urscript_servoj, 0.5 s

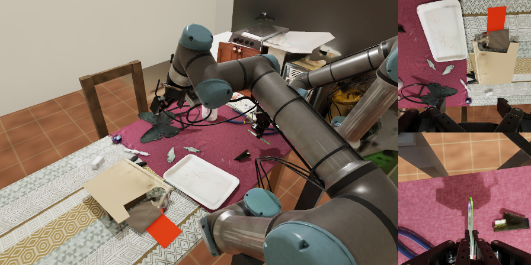R joints 102 -101 138 -128 -90 17, 295 -105 84, 0 1 -100, 8 100 1, 8. L joints 73 -126 112 -102 -81 -15, 371 378 415, 46 2 -89, -1 100 2, 88. Camera -199 759 875, 57 -52 -63, -67 -74 0
servoj([1.7810, -1.7567, 2.4152, -2.2278, -1.5696, 0.2912]) # right
rq_move(233) # right
servoj([1.2801, -2.2040, 1.9619, -1.7850, -1.4197, -0.2573]) # left
rq_move(0) # left

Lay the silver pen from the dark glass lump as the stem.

servoj([1.8552, -1.5991, 2.2882, -2.2587, -1.5695, 0.3321]) # right
rq_move(255) # right
